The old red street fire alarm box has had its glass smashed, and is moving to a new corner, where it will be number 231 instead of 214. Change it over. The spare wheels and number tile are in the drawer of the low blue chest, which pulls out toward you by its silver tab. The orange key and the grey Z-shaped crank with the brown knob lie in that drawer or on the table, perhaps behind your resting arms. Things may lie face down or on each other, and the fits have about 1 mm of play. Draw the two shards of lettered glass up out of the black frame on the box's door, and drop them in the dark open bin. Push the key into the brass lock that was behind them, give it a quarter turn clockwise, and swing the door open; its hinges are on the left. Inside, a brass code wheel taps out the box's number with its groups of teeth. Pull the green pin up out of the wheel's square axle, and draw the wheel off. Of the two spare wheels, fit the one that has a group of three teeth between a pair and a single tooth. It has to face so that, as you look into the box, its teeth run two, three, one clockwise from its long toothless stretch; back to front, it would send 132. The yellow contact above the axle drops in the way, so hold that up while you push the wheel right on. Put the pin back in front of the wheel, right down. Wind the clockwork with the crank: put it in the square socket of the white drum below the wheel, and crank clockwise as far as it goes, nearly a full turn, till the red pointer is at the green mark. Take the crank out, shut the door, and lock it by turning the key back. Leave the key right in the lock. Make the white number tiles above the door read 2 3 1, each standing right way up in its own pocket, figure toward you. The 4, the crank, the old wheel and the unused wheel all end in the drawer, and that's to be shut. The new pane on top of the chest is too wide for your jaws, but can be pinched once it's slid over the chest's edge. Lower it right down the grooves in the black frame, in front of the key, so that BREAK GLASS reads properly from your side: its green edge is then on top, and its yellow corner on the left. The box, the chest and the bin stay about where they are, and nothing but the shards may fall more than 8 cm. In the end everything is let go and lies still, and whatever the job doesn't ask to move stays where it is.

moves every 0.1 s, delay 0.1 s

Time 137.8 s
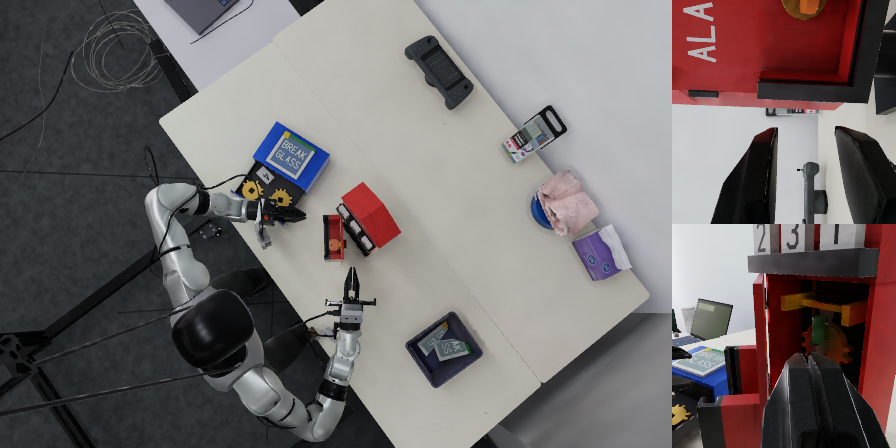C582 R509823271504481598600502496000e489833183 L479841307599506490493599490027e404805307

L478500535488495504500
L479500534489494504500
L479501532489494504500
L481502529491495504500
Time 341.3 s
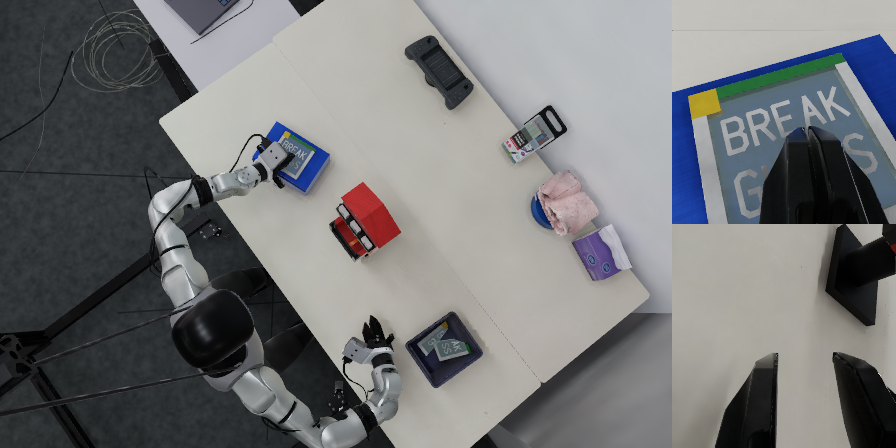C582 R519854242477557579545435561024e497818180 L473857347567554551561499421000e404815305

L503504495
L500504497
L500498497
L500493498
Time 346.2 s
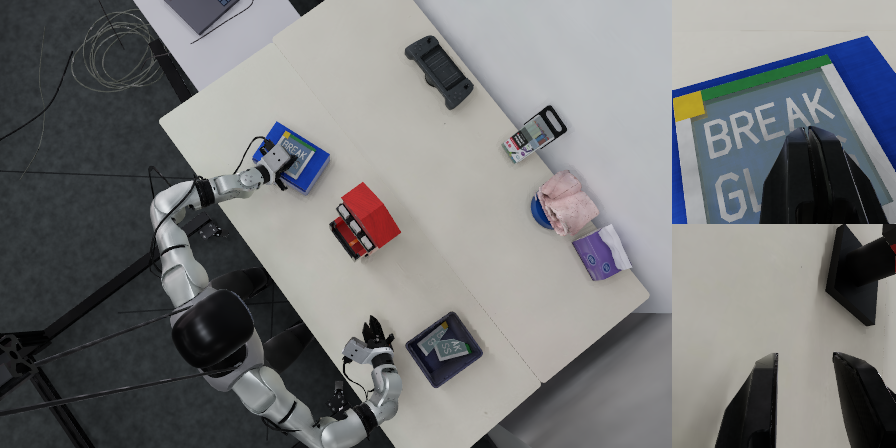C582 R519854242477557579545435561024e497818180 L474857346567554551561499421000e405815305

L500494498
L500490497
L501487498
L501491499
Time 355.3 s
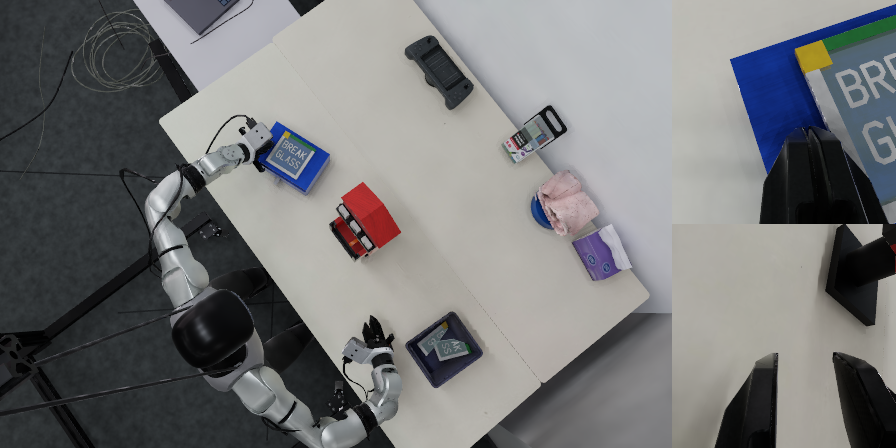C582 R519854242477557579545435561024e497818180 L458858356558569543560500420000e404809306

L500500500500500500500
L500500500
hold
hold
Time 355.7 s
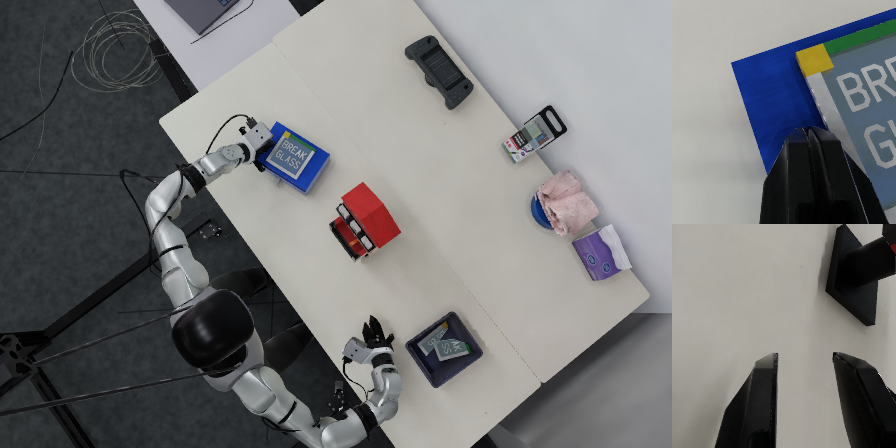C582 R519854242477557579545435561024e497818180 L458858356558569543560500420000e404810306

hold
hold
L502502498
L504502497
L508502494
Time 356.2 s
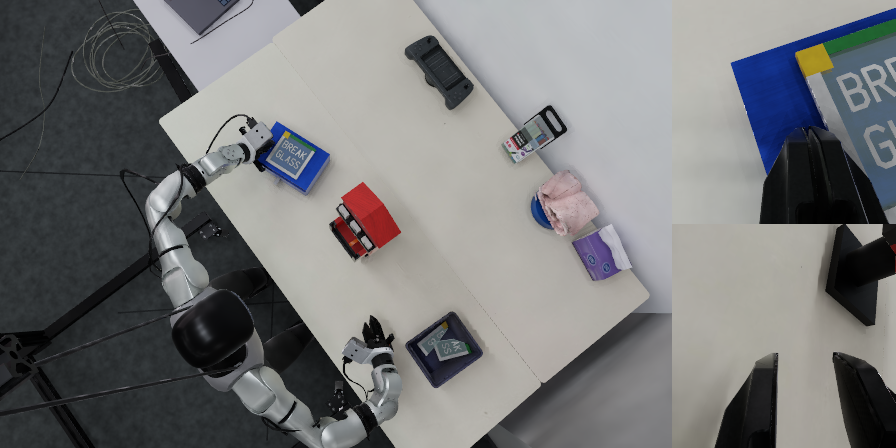C582 R519854242477557579545435561024e497818180 L458858356558569544560500420000e404810306

L510502492
L513502489
L514502488
L515502487
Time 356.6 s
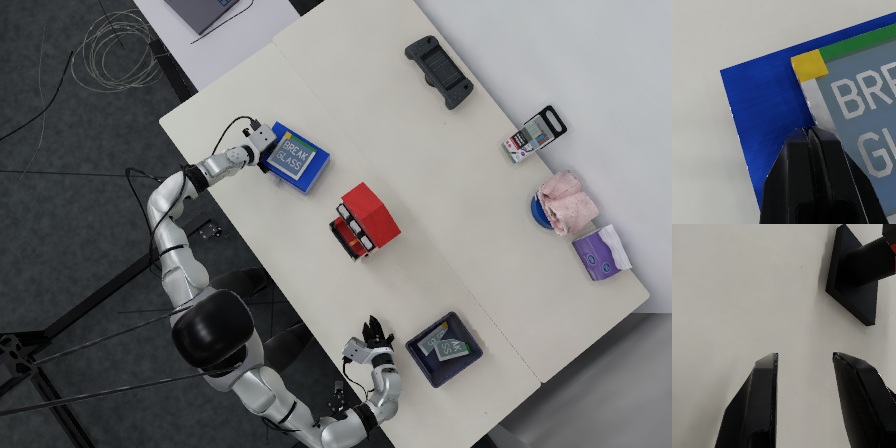C582 R519854242477557579545435561024e497818180 L461858355557569545561502421000e405810306

L514502488
L514502488
L514502488
L515502488
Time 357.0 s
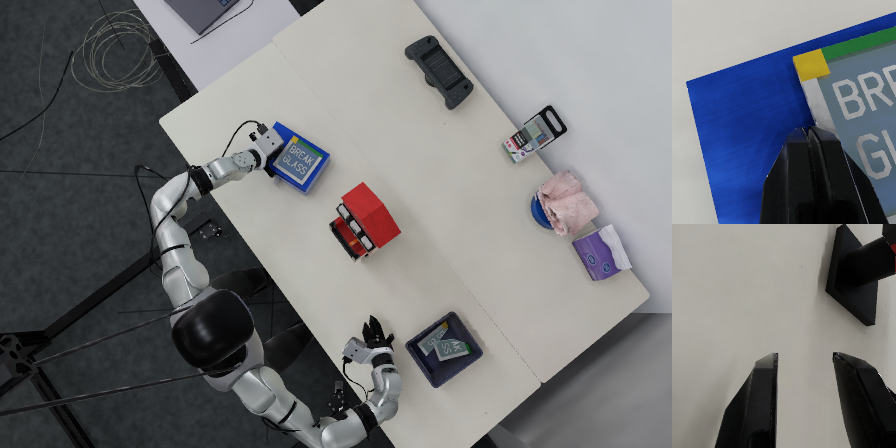C582 R519854242477557579545435561024e497818180 L466858352557569545561502421000e407812307

L515502487
L513502488
L511502489
L510502490
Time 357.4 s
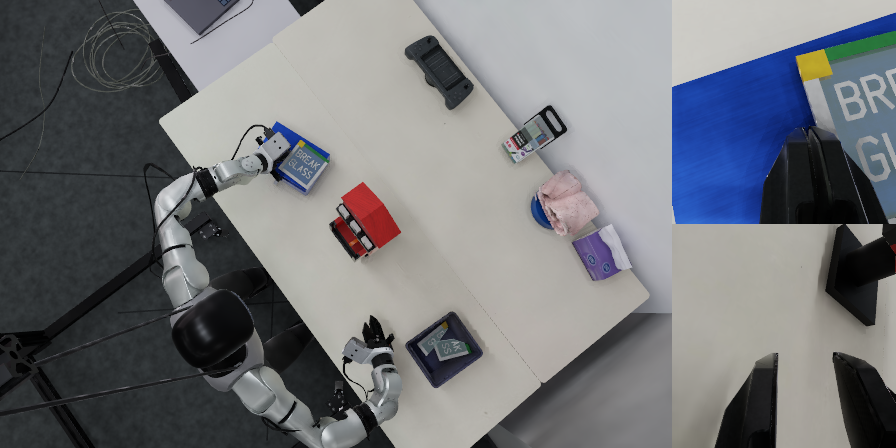C582 R519854242477557579545435561024e497818180 L469858350557569545561502421000e408813307

L511502490
L510502490
L510502490
L508502491
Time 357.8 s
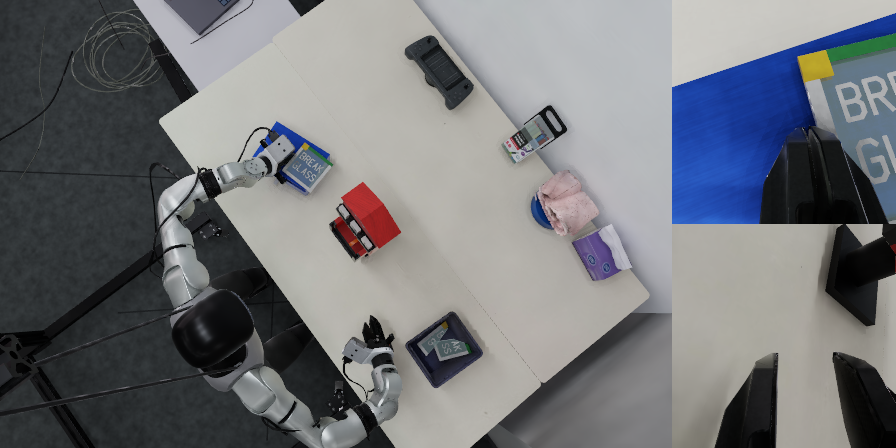C582 R519854242477557579545435561024e497818180 L472858348556569546561502421000e410813307

L506502492
L504502494
L504502494
L504502494
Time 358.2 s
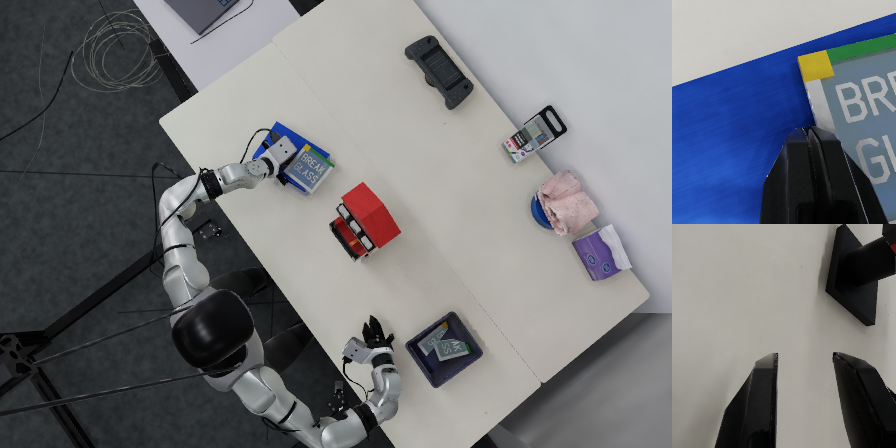C582 R519854242477557579545435561024e497818180 L472858348556569545561502421000e410814307

L504502494
L503502495
L502502496
L501502498
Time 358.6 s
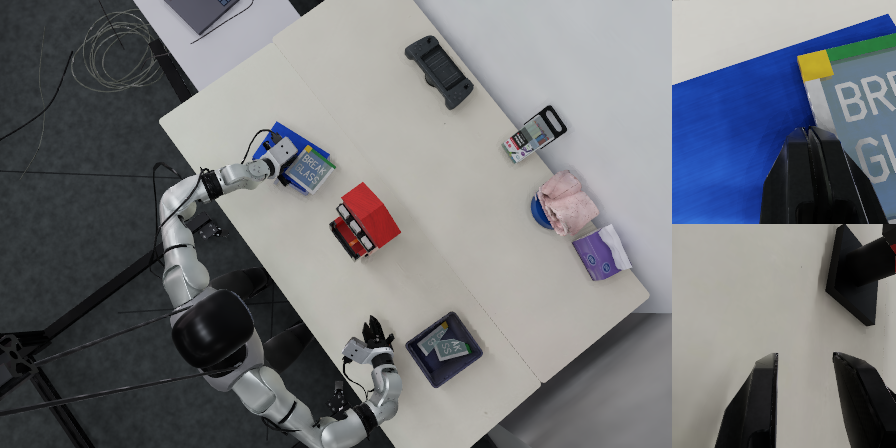C582 R519854242477557579545435561024e497818180 L473858347557569545561501421000e410814307

L500502498
hold
hold
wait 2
L499496500500500500521
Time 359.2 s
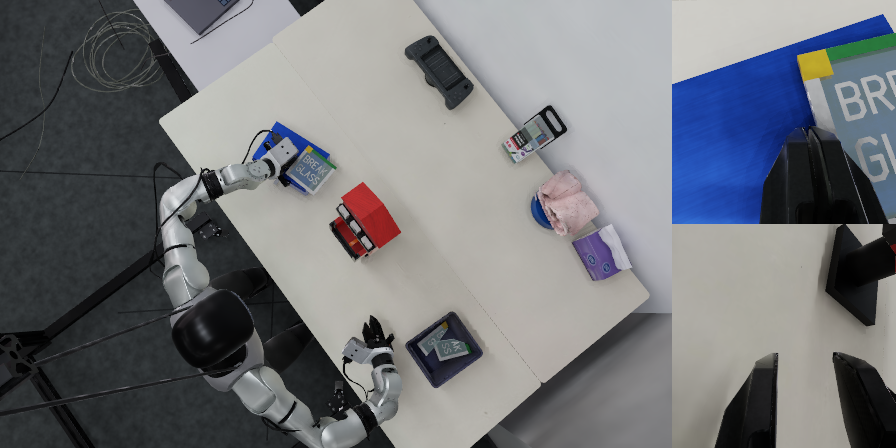C582 R519854242477557579545435561024e497818180 L474858347558569544560500420000e410814307

L498492500500500500521
L498488501500500500514
L498483504
L499480507502498499500
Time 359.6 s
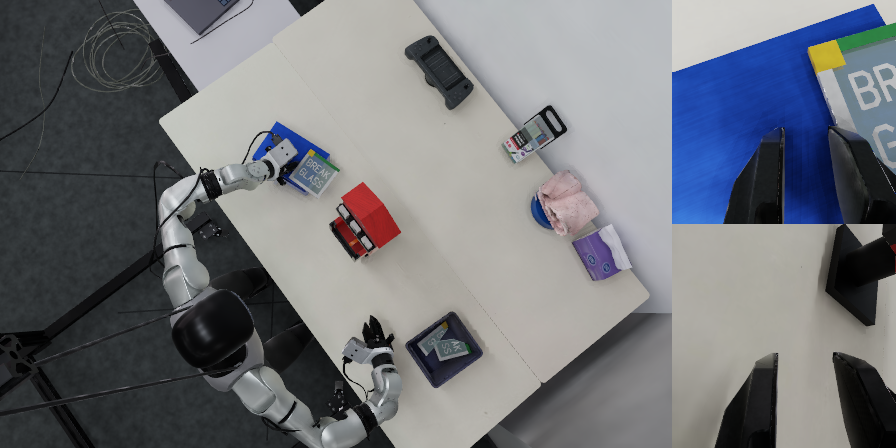C582 R519854242477557579545435561024e497818180 L473858345557572540559499419020e410813307

L500476508503498498500
L505481495503499493500
L510486482502500489500
L515487471500500484500
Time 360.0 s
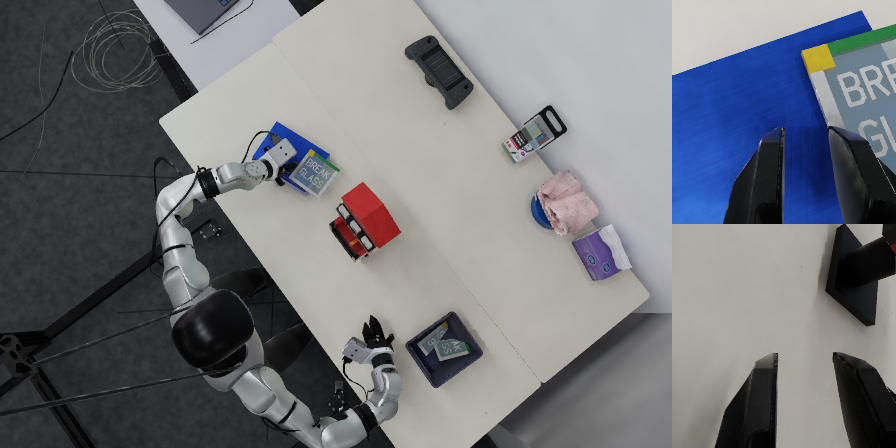C582 R519854242477557579545435561024e497818180 L473856341559571539558496419020e408812307

L517483469499499481500
L515482475499498483500
L514480477497497481500e489515492
L512482475495496479500e488520490
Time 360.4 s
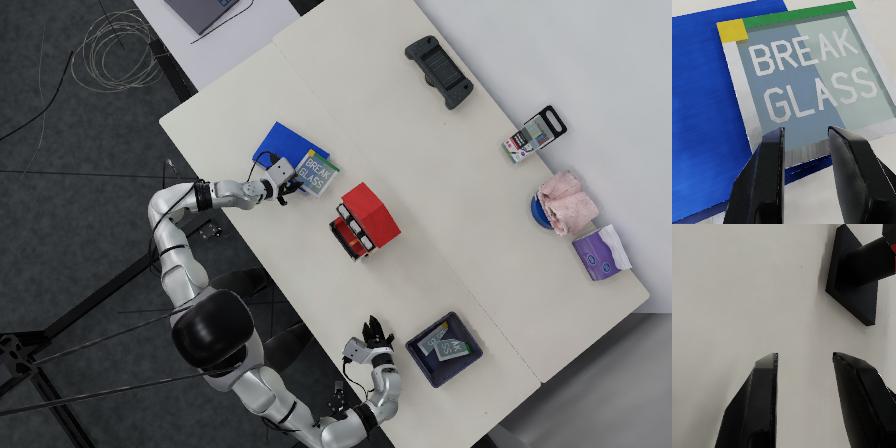C582 R519854242477557579545435561024e497818180 L477856328570562535557481420020e403816304

L510481478493495477500
L509480483493495477500
L507482487492495477500
L505485489491495478500
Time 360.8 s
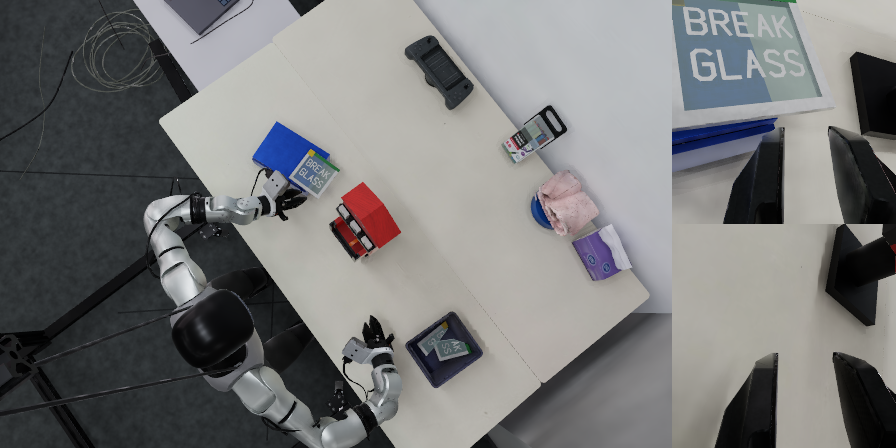C582 R519854242477557579545435561024e497818180 L479854318582549530553456428020e398823300

L504486492491495479500
L503488493491494479500e493523481
L502490494491494480500e494525478
L502491495491494480500
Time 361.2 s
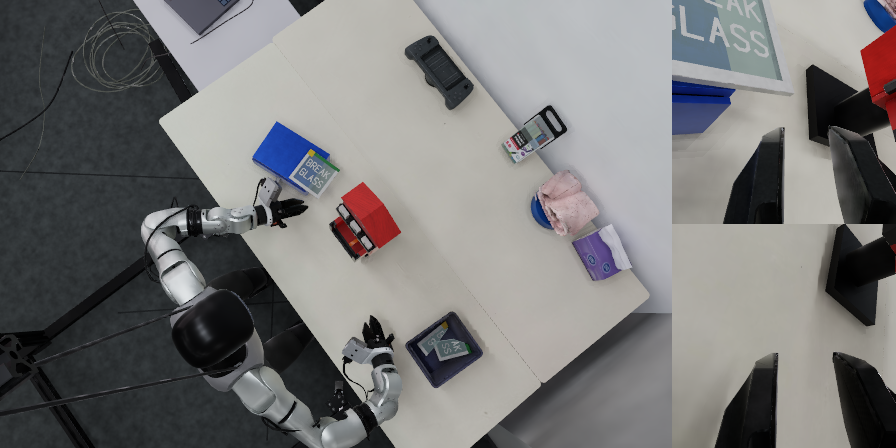C582 R519854242477557579545435561024e497818180 L480854312590533529544432441020e395831293

L502492496492494480500
L501496496492493480500
L501499497493492481500
L502501497493492482500
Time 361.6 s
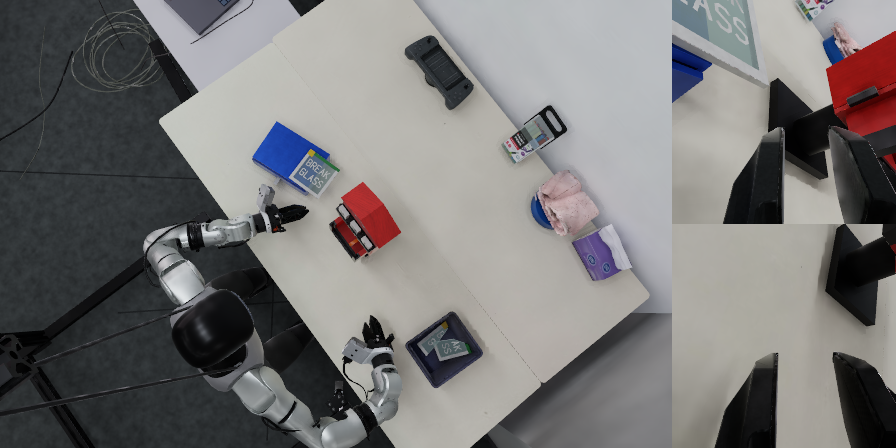C582 R519854242477557579545435561024e497818180 L481852310593514533529416454020e395839284

L503502500493490483500
L502503503492488484500
L501504506491486486500
L500503508491485488500
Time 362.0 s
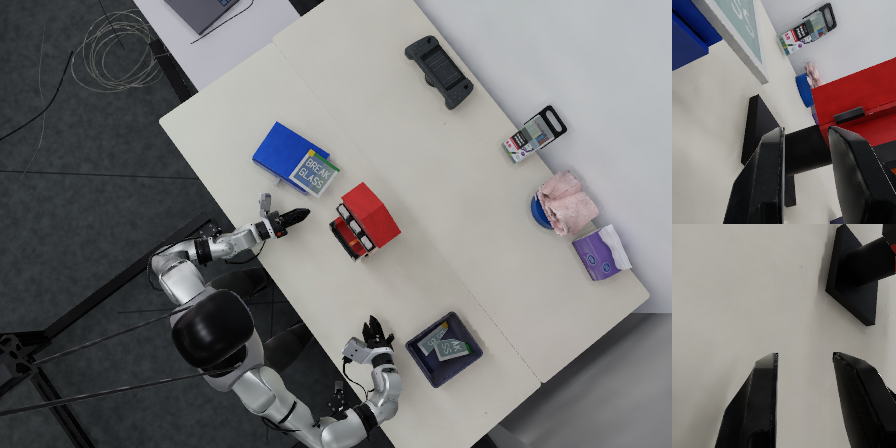C582 R519854242477557579545435561024e497818180 L483854311589500546516406469020e399845276

L500503510490485489500
L499503511489485490500
L498503511489485492500
L496502511491486494500
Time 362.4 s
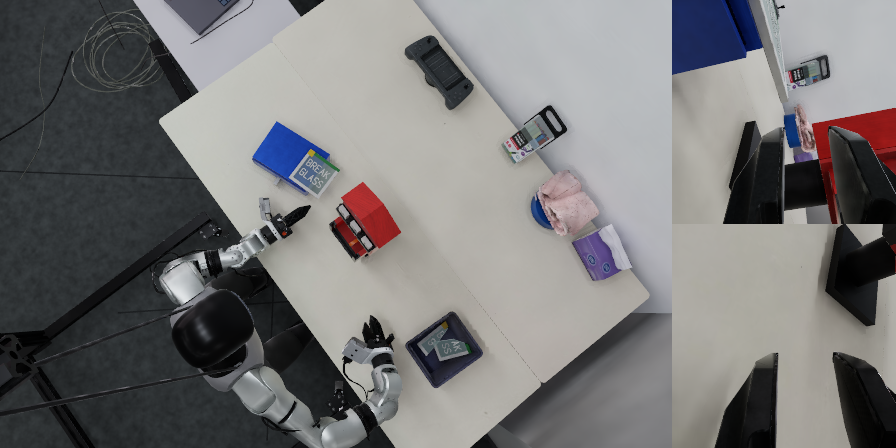C582 R519854242477557579545435561024e497818180 L483856314579496562507401485020e405849270

L497502508493488496500
L497503507493490496500
L497503506493490496500
L496503507492490497500e513503486
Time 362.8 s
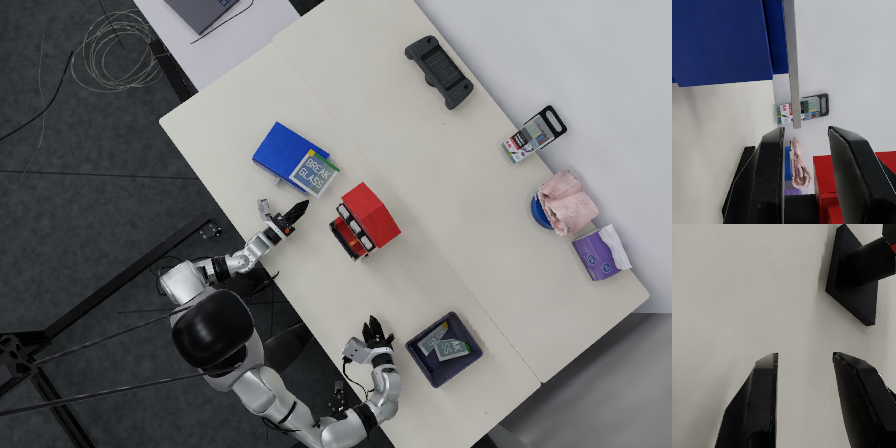C582 R519854242477557579545435561024e497818180 L481857317569499572503400496020e409851265

L498501504494492498500e510502488
L499498502499496500500
L501497500
L502496498
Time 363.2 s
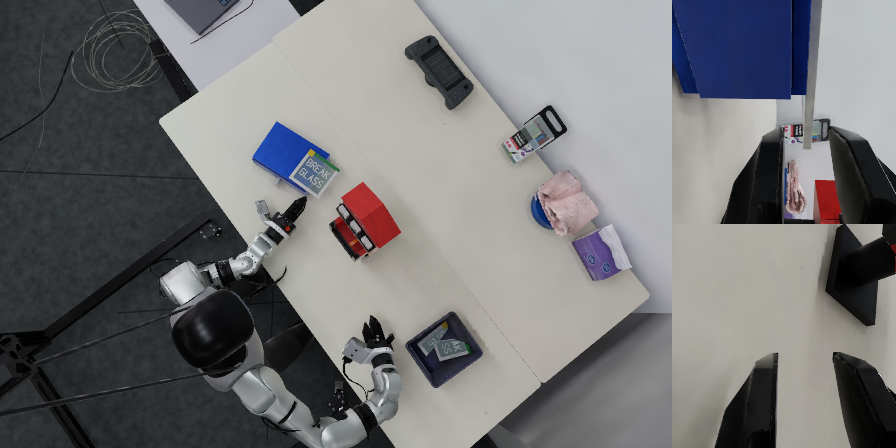C582 R519854242477557579545435561024e497818180 L480858319563502577501400502020e411851263

L502496498
L503496497
L503496497
L502497498
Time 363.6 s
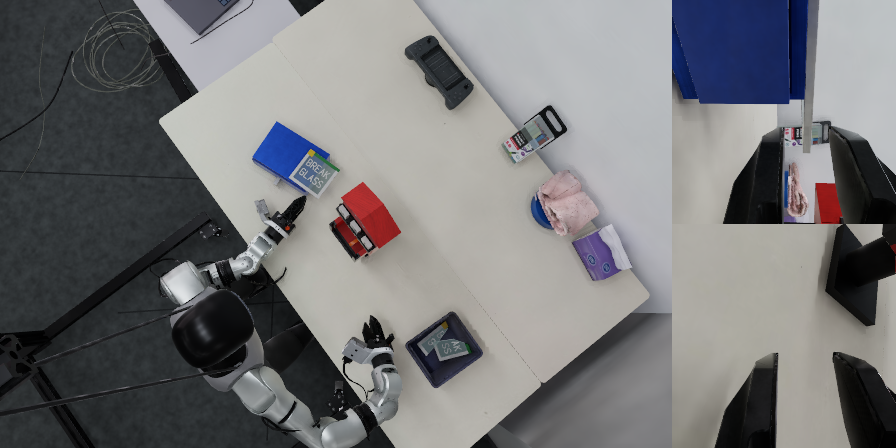C582 R519854242477557579545435561024e497818180 L480858319563502578502400501020e412851263

L502498498
hold
hold
hold
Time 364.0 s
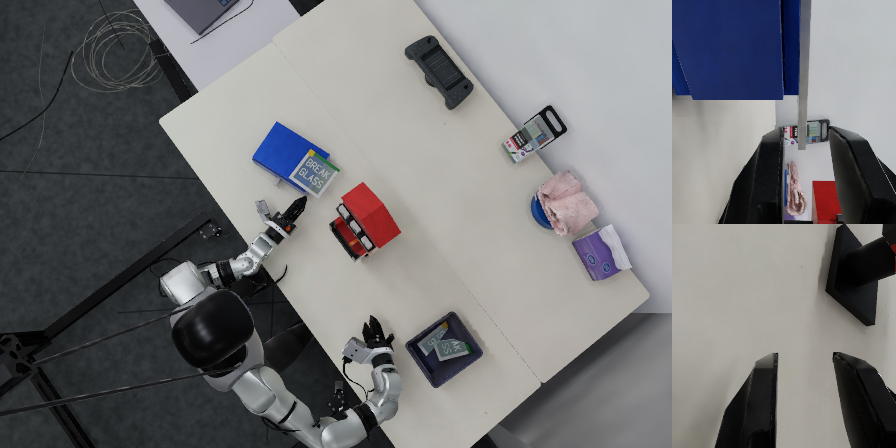C582 R519854242477557579545435561024e497818180 L480857319563502578502400501020e412851263

hold
L502501504500501499500
L505502508
L507503510
L505504510
L503504509
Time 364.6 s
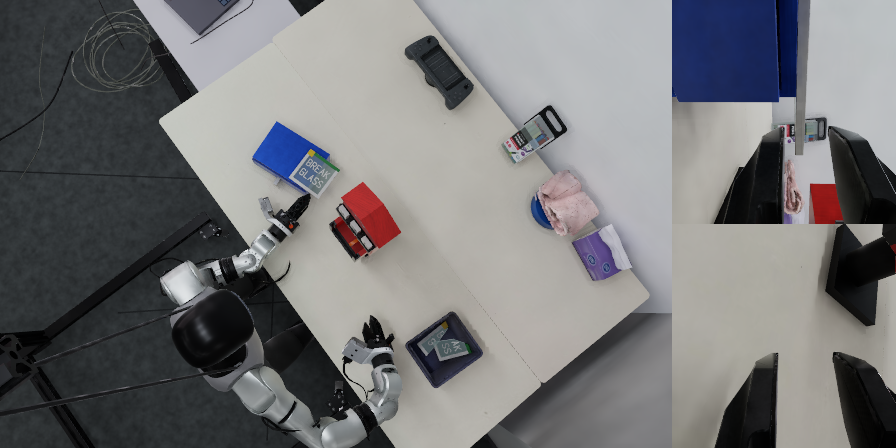C582 R519854242477557579545435561024e497818180 L483857321564500577500400500020e414851265

L501503506
L501502507
L502502508
L504502509e508500500
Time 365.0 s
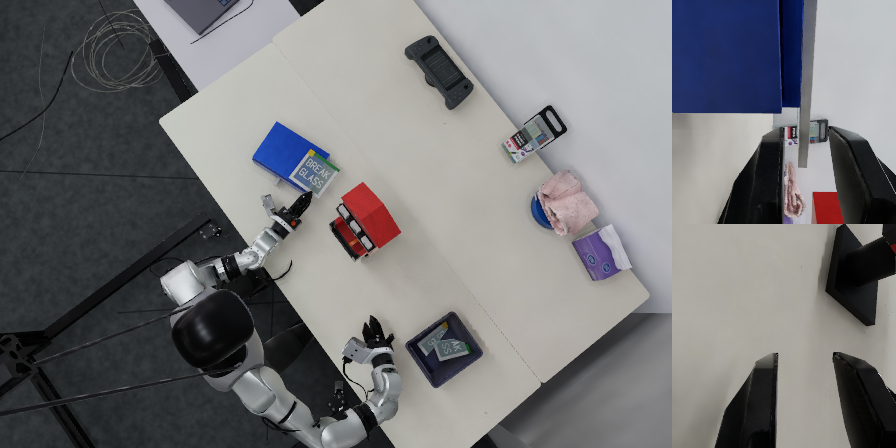C582 R519854242477557579545435561024e497818180 L484857323564501577501400500020e416851266

L503502507e508500498
L500501506
L499501504
L499501502
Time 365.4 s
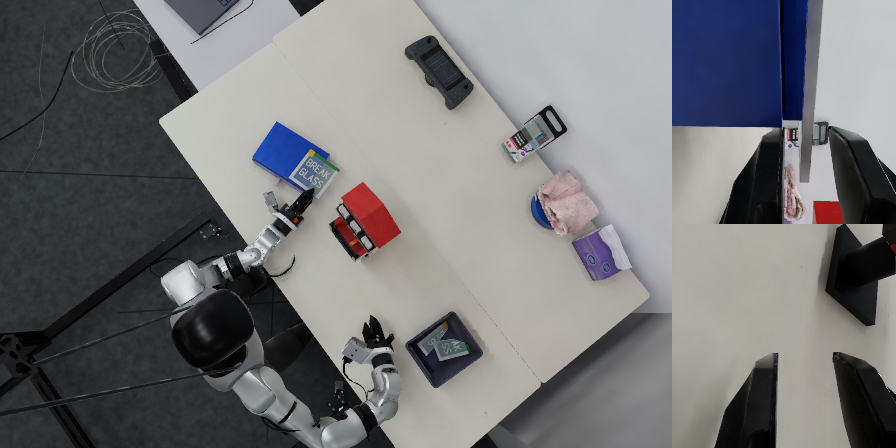C582 R519854242477557579545435561024e497818180 L485858324564501577500400501020e417851266

L499501502
hold
hold
hold
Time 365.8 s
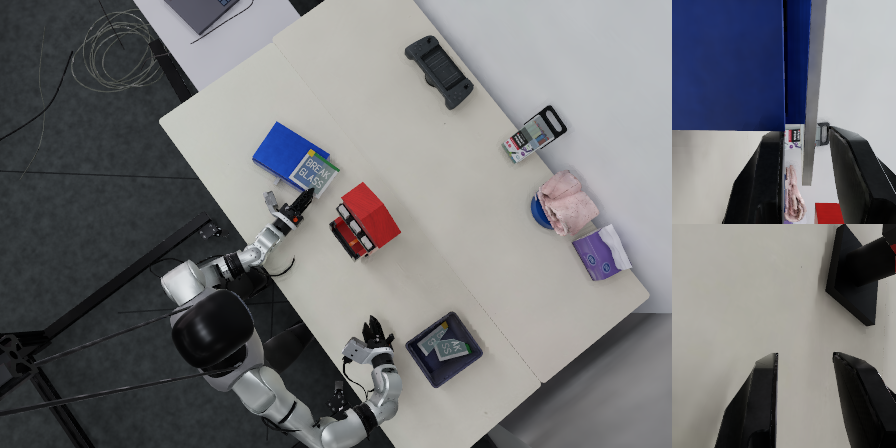C582 R519854242477557579545435561024e497818180 L485858325564501577501400501020e417851266

L500500500500500500479
L500500500500500499479
L500500500500500499493
hold
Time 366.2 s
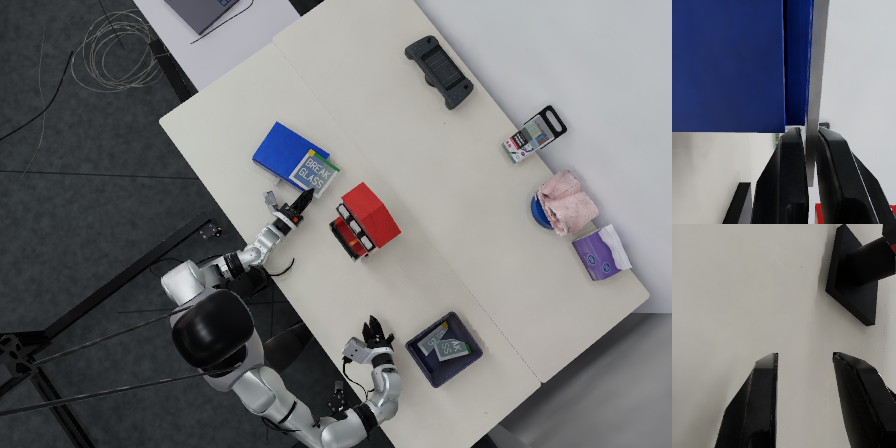C582 R519854242477557579545435561024e497818180 L485858325564501577501400500005e417851266

hold
hold
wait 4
L500494500
L500488500
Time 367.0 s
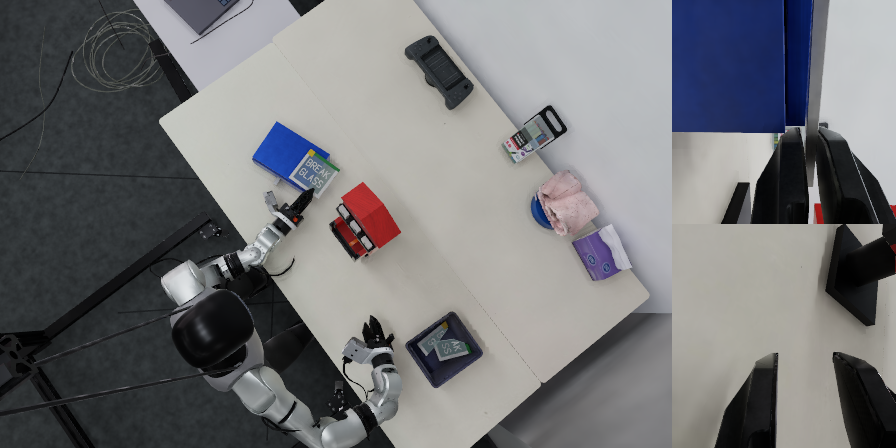C582 R519854242477557579545435561024e497818180 L485858325564501577500400501005e417851266

L498483498
L496480497
L495479496
L495479495
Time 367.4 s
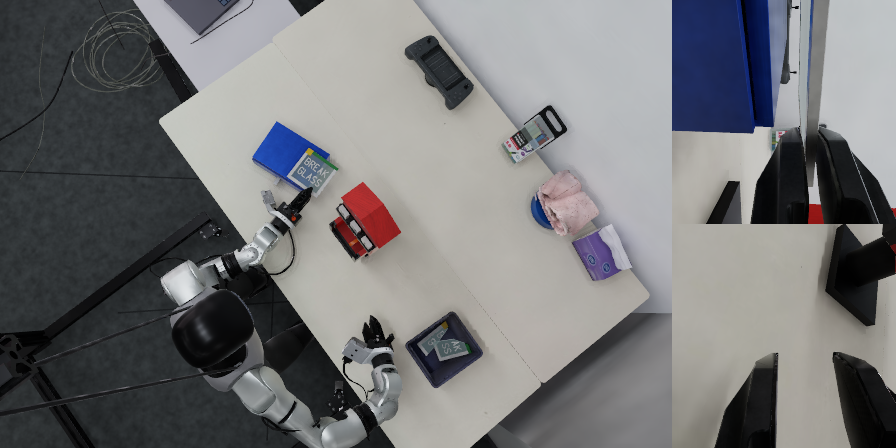C582 R519854242477557579545435561024e497818180 L484853325563503577501400503005e416851266

L498484496
L499490498
L500495499
L500496499
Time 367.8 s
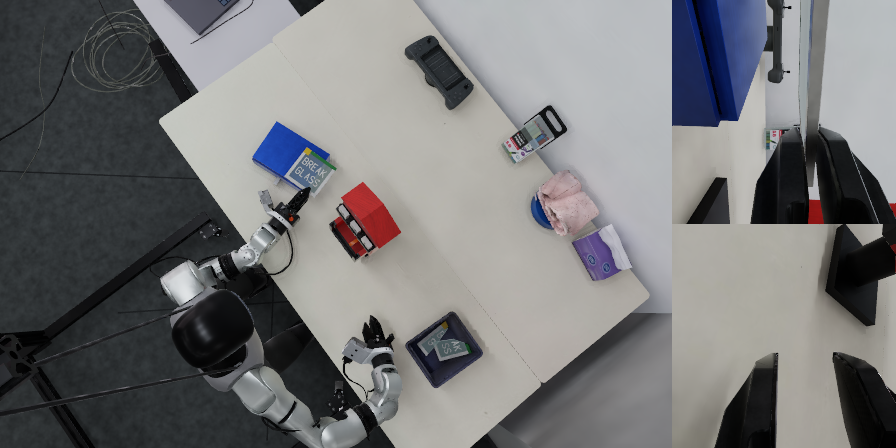C582 R519854242477557579545435561024e497818180 L483850324564502577500400503005e415851266

L500496499
L500496499
L500497499
hold
hold
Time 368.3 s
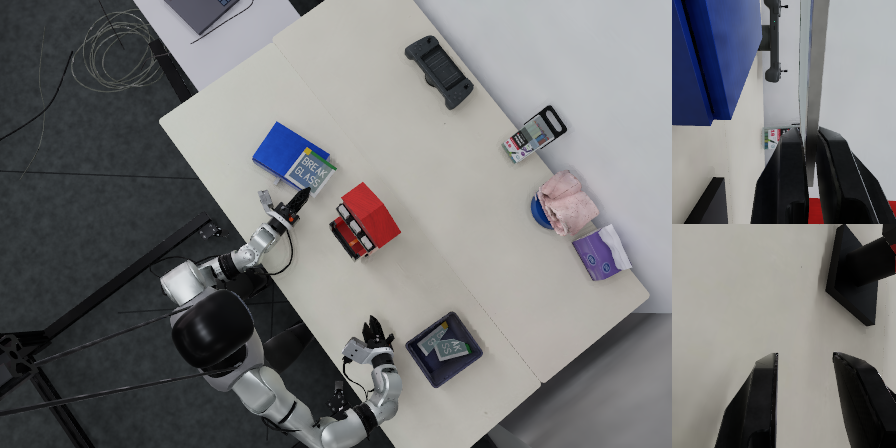C582 R519854242477557579545435561024e497818180 L483849324564501577500400501005e414851265

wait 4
R496494503502500507495 L500497492506504497496
R493489507503501515495 L501494484512508494496
R491485510504502522500 L501492478514511491496
R491486510504502524500 L503491476514512490496
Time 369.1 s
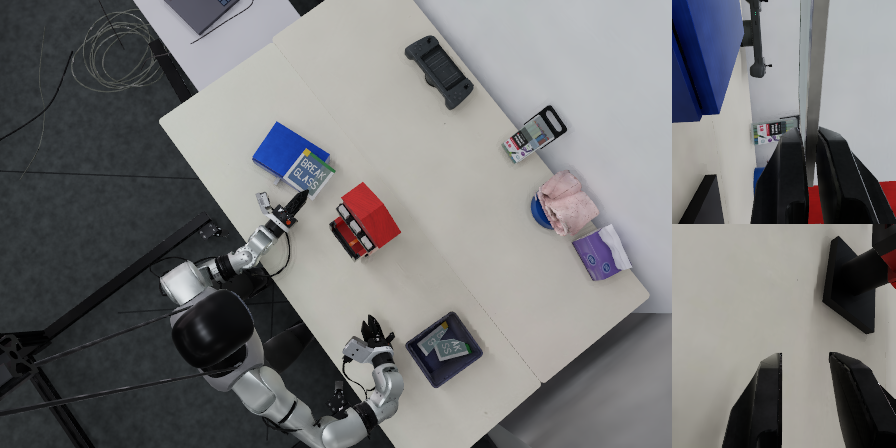C582 R517851243470552580554440559020e497818181 L482847320568488572494401489005e411851265

R491486510504501524500 L500491475514512490496
R491485510504501523500 L499490475514512491496
R491485510504502523500 L497489474514513492496
R490485510504501524500 L496487472514513492496
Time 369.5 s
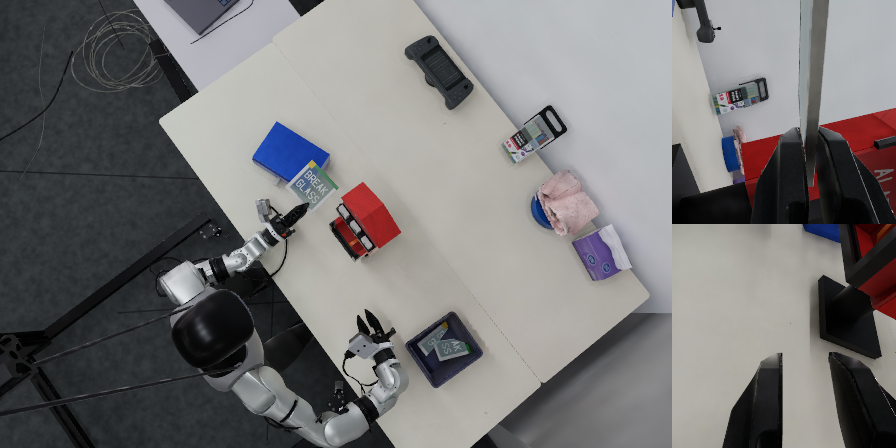C582 R514846246459539582569455556020e498819183 L482843310576467556480406472005e407850265

R489484511505501524500 L496486471514514493496
R490484511505501524500 L497485470514514493496
R490484511505500523500 L499484470515514493496
R490485511504500524500 L500485470515513493496
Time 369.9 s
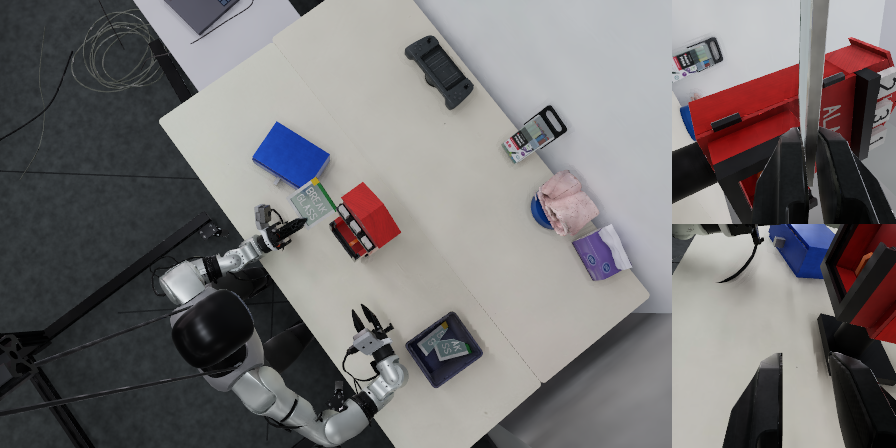C582 R511841250452522585581474553020e498820184 L482837299581452534466415460005e403849266

R490484511504500523500 L502488471515512494496
R490483511504500523500 L504489472515512494496
R489483511504500523500 L505491473515512495496
R490484510504501524500 L505493474515512495496
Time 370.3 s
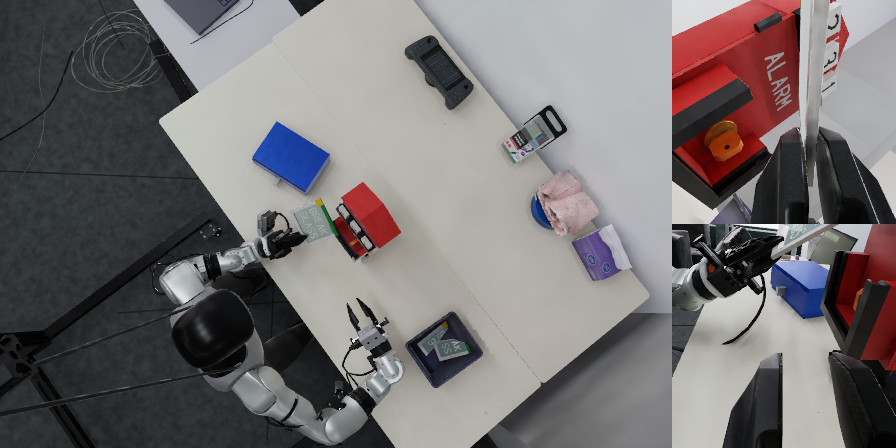C582 R508835253449505586586494551020e498822185 L483832288580441510452427451005e403849269

R490485510504501524500 L505494474515512495496
R490484511505500523500 L505494474515512496496
R490484511505500523500 L503495473514513496496
R490484510504500523500 L502494474513514496496
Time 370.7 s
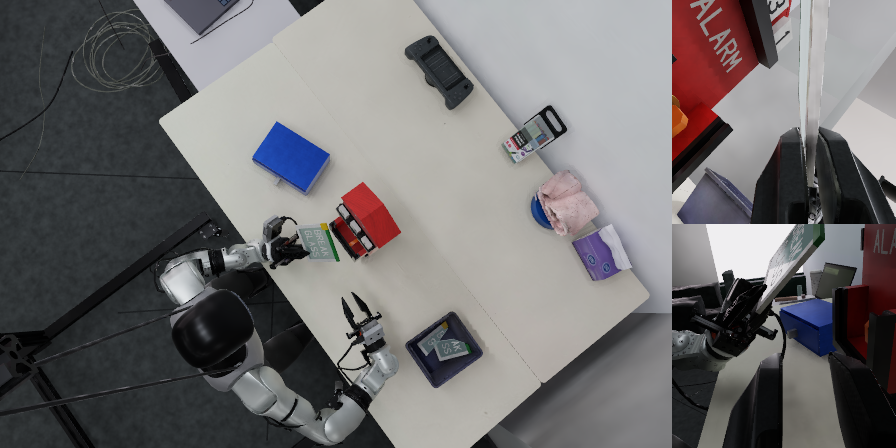C582 R505831257451487586585516550020e497823184 L484829278575436485439441447005e405849273

R493489507503500515500 L501497485508509498496
R493488507503500515500 L501500495503503500496
R493487508504500518500 L501501502e501502496
R494489506503500514500 L501500504
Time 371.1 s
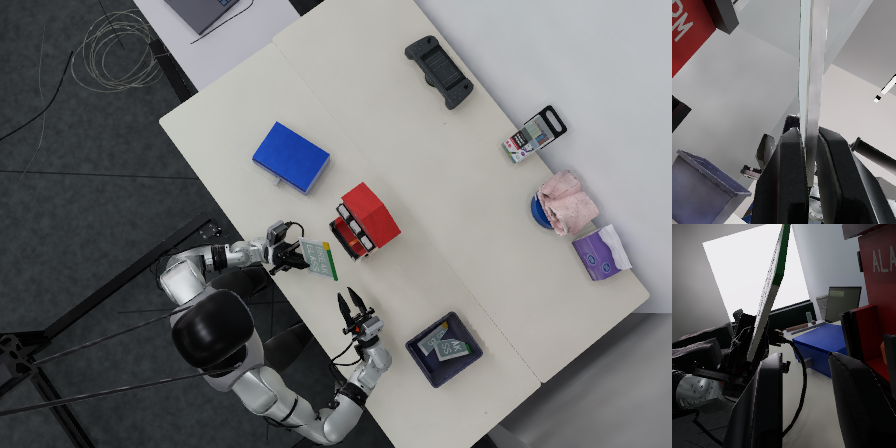C582 R503827259457475586581532550020e496824184 L485829273572437472433446448005e407848275

R494489506503500513500 L500500505
R494489506503500513500 L500499505
R494489506504500514500 L500499504
R495492505503500509500 L500499504
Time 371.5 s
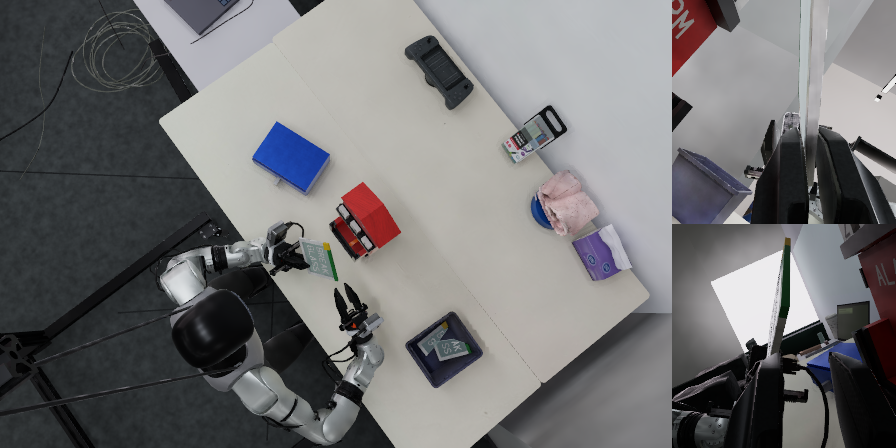C582 R501824261462466586575543550020e496825184 L485829273573437473434446448005e407849274

R496492504502500508500 L500500503
R496492504502499509500
R495491504503499510500
R494491505503500510500e493511501
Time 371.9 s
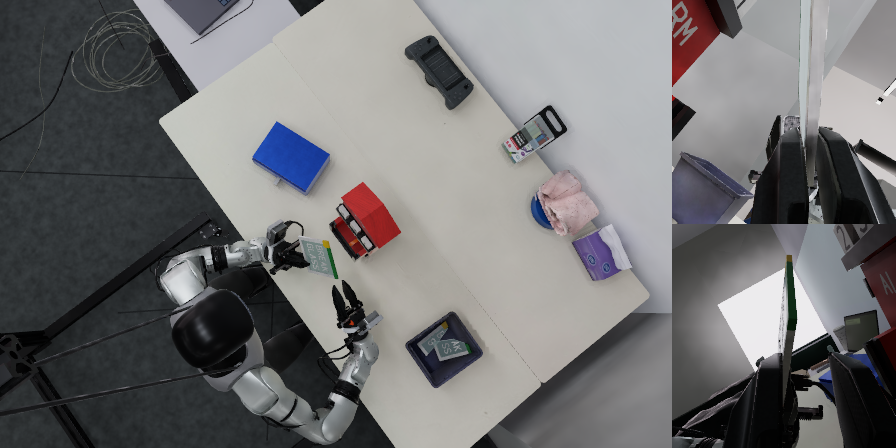C582 R500822263466461586570550551020e495827184 L485828274573436474434446448005e407849274

R495493504502500508500e493511501
R496494502502499504500
R497496501
R497498500
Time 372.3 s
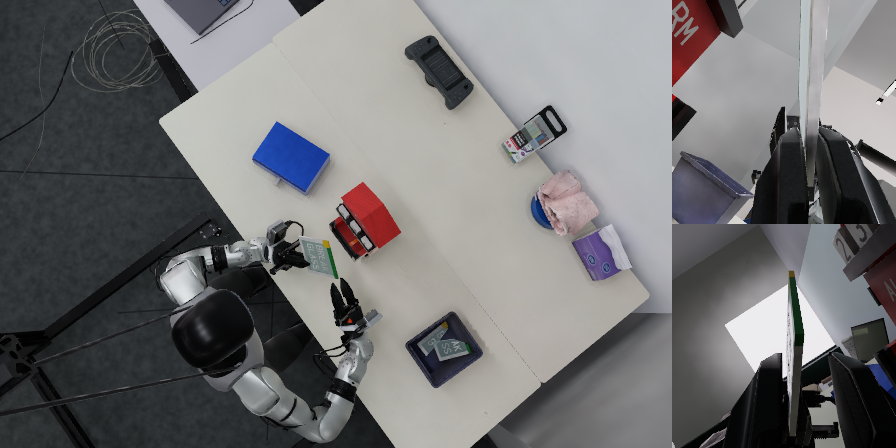C582 R500820264470457585567554551020e493829184 L485829274573436474434446448005e407849274

R497499500
R497499500
R497499500
R498499500
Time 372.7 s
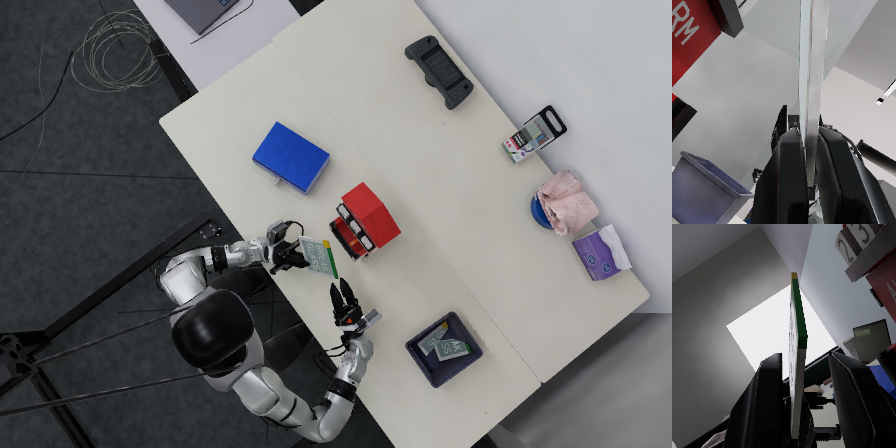C582 R500820264470456585567554552020e493829184 L485829274573436474434446448005e407849274

hold
hold
hold
R498500504
R497499508499499501500
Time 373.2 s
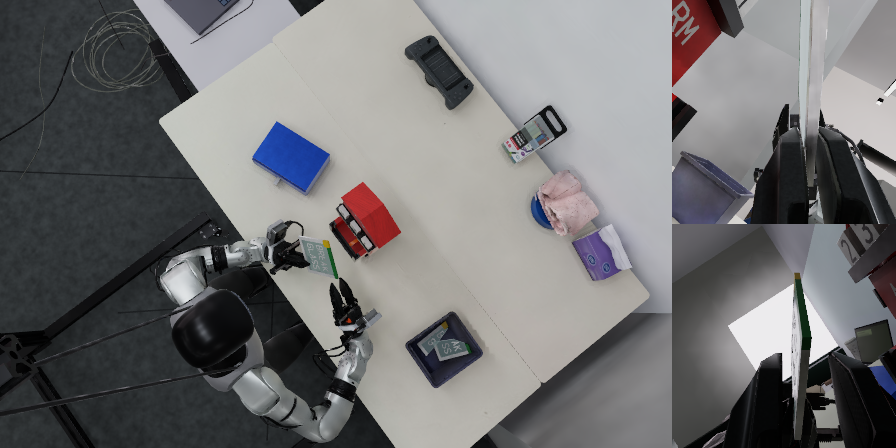C582 R499820264470456584566554552020e493829185 L485829274573436474434446448005e407849274

R496497511
R496497510
R496497508
R497498508e498507506
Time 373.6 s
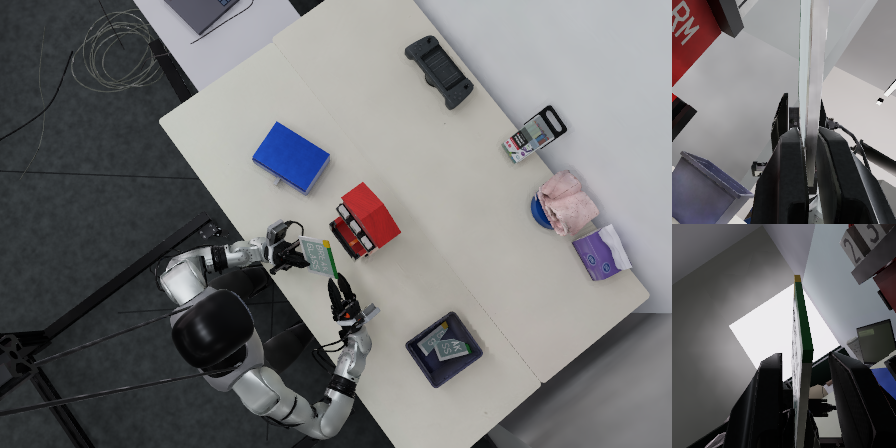C582 R498818267469456584566555552020e494830186 L485829274573436474434446448005e407849274

R497497508e498508507
R498496507
R499498505
R498498503
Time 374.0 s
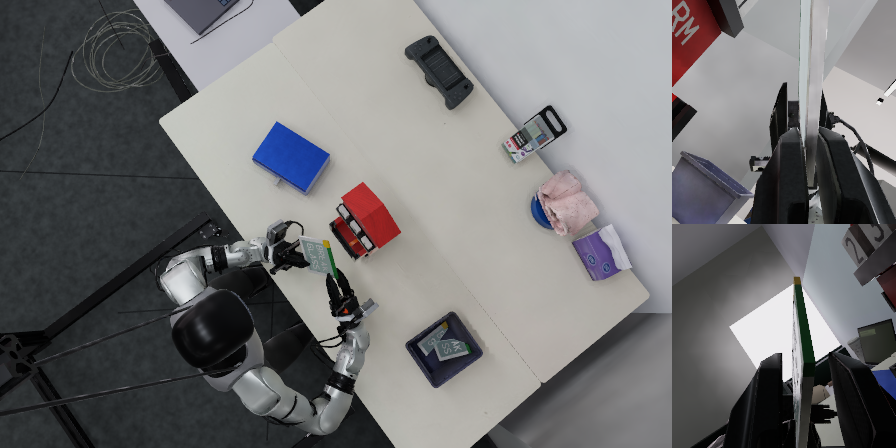C582 R497818269469456585565555552020e493832188 L485829274573436474434446448005e407849274

R499499502
hold
hold
R500499501500500499480
